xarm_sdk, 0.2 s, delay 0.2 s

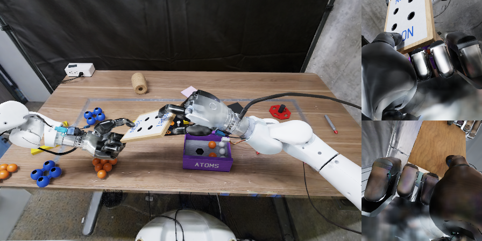R 371 72 263, 13 91 -41, -23 -37 -90, 25, tips -21 -142 240, -20 -179 241, -3 -138 146, 20 -138 142, 36 -148 131. L 411 167 195, 10 -88 47, -24 -48 -84, 8, tips -25 158 224, -27 174 225, -6 148 137, 11 154 131, 27 162 117. Camera 30 23 631, 68 1 -73, 1 -100 -1
right.set_servo_cartesian([370.7, 72.2, 263.4, -114.2, 9.0, -12.2])
right.set_gripper_position(228)
right.move_thumb(-21.1, -142.3, 240.0)
right.move_index(-19.8, -178.9, 240.6)
right.move_middle(-3.0, -138.4, 145.9)
right.move_ring(20.1, -137.6, 141.8)
right.move_little(36.1, -147.8, 130.5)
left.set_servo_cartesian([411.2, 167.2, 195.4, -60.8, -14.9, 178.7])
left.set_gripper_position(73)
left.move_thumb(-24.7, 158.1, 223.8)
left.move_index(-27.3, 173.5, 224.6)
left.move_middle(-6.0, 148.2, 136.8)
left.move_ring(10.7, 154.4, 130.5)
left.move_little(27.2, 162.1, 117.4)

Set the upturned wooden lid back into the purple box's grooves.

right.set_servo_cartesian([368.8, 64.5, 267.8, -114.1, 9.0, -12.1])
right.set_gripper_position(273)
right.move_thumb(-21.6, -141.3, 240.3)
right.move_index(-20.1, -179.8, 240.8)
left.set_servo_cartesian([415.5, 171.3, 183.4, -64.2, -14.1, 180.9])
left.set_gripper_position(0)
left.move_thumb(-24.8, 157.8, 223.9)
